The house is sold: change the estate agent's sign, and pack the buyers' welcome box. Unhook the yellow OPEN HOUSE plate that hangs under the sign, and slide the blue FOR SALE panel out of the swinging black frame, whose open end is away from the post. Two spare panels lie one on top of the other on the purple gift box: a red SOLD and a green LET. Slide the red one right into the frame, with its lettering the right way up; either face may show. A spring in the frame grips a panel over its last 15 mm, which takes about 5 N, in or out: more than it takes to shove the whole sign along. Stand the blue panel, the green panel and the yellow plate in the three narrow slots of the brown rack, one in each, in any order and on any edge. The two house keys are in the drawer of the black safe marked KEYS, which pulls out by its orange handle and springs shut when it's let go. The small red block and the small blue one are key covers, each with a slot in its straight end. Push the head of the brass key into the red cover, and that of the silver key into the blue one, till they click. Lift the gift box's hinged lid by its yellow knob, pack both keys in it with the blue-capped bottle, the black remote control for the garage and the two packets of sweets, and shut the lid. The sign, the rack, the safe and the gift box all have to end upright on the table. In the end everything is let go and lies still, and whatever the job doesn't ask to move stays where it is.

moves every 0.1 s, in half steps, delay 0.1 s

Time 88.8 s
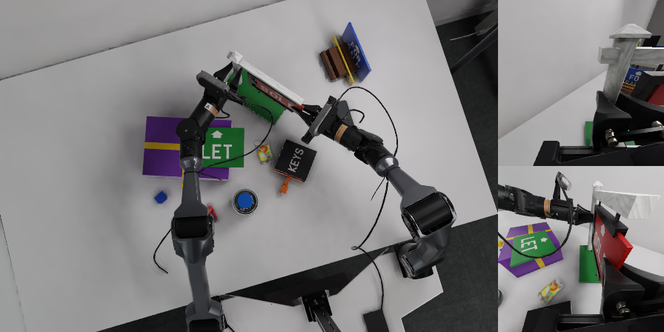C583 R522831329421532553555499583006 L486827356552518583585500447021

R504494501 L530498488501512498490
R503494503 L527498491501510498490
R503494505 L525500493501508498490
R503496505 L523498492501508498490
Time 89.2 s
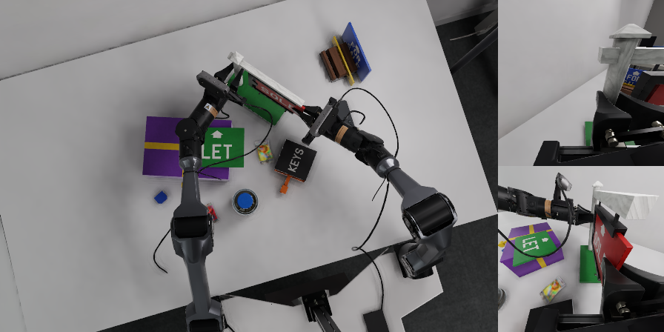C583 R522831328421533552555499583006 L486827356554517582584500445021

R503496505 L523498492501508498490
R501496504 L521498493501506498490
R501496504 L521498493501506498490
R501496504 L521500493500506500490
R501496504 L521500493501506498490
R501496504 L519498493
R501496502 L519498493
R501496502 L521500493
R501496502 L519498493
R501496502 L519498493
L519500493
L519500493
L518500495
L518498495
L540500493
L557498489
L579500487
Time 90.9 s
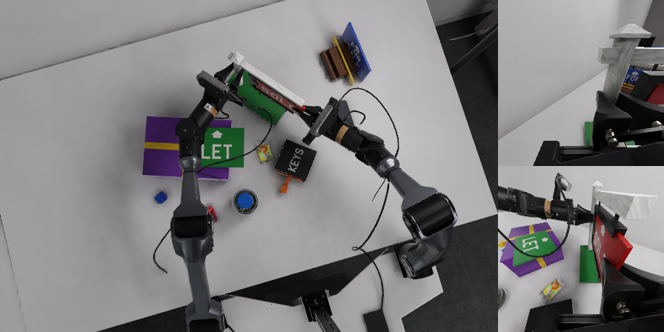C583 R523831328422533553556499583006 L487827356555517582583500445021

L594500483
R492500498 L585502485
R484500498 L590500484
R478498498 L592500483498506499490
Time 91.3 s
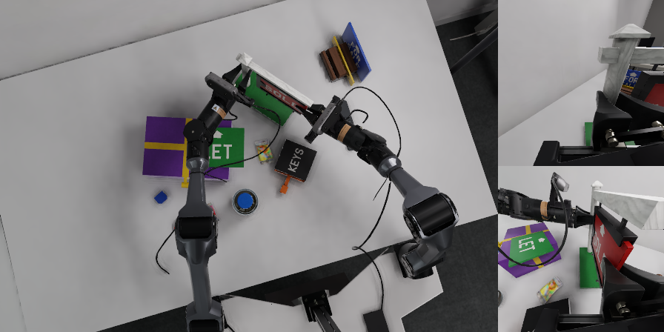C583 R525831330423533554557499582006 L492827355553516583584500446021

R471498498 L595500481498508499490
R467498499 L593502481498512499490
R466498501 L591502478498514499490
R466498496499494502494 L592500476498514499490
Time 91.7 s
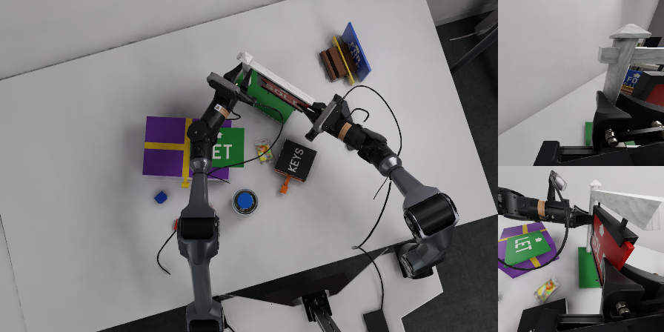C583 R525831331424534555558498581006 L492827356550516585586500449021

R466498495499494504494 L592500476500516500490
R472498490499494504494 L569500478500516500490
R477498485499494504494 L549500481500518500490
R477500485499494504494 L547500482500518500490
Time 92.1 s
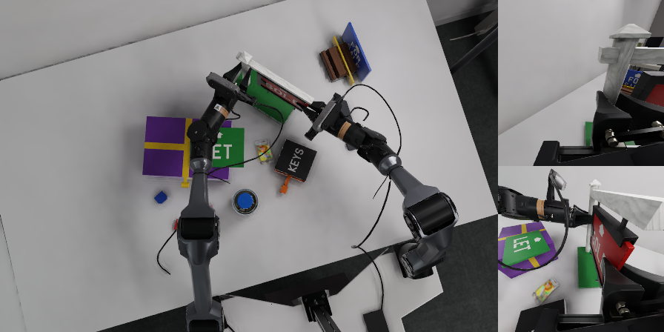C583 R525830331424534555558498581006 L492827356550517585586500450021

R479500486499494504494 L533500485500516500490
R480498484499494504494 L523500486500514500490
R484498483499494504494 L514500487500514500490
R486500484499494504494 L509500490500512500490
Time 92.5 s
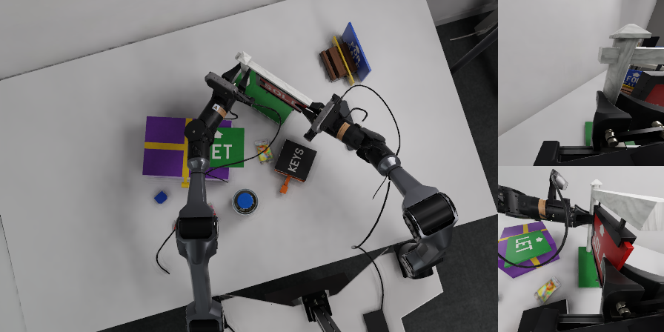C583 R524831330423534554557498582006 L491827356553517583585500447021

R487500486499496504494 L507500491500510500490
R489500487 L502500494500508500490
R489500487 L497498495
R491500489 L492498498
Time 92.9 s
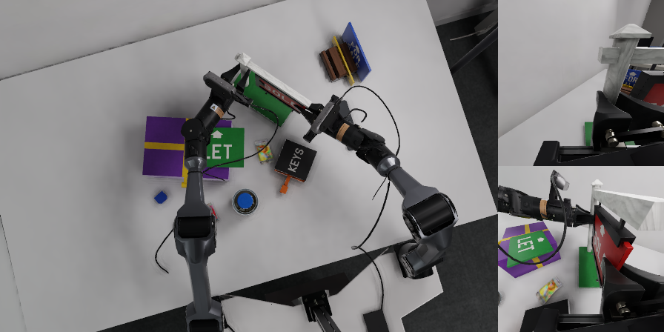C583 R524831330423534554557499582006 L491827355556517581583500444021

R493500490 L488498499
R494500492 L484500499
R495500495 L485498500
R497500495 L485498500
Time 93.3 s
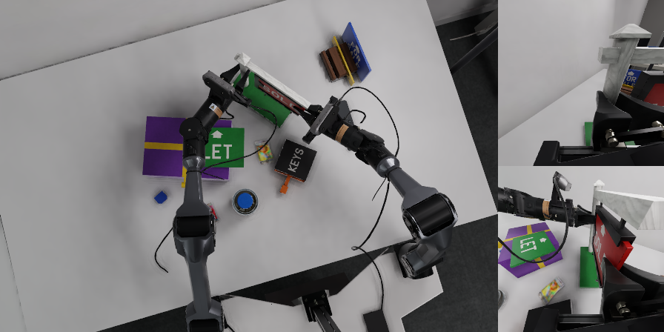C583 R523831329422533553556500583006 L491827355557517580582500442021

L485498500
L485500500
L485498500
L485498500
